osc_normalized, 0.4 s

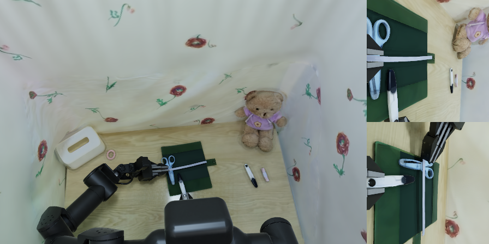R 235 12 23, 90 14 -41, 15 -99 0, 15. L 358 96 38, 13 -87 -47, -99 -15 0, 10. Camera 9 30 1366, 40 -2 -92, -5 -100 0

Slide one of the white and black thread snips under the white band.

[0.307, 0.053, -0.008, 0.006, -0.013, -0.163, 1.00, 0.002, 0.001, -0.001, 0.003, 0.001, 0.003, 1.00]
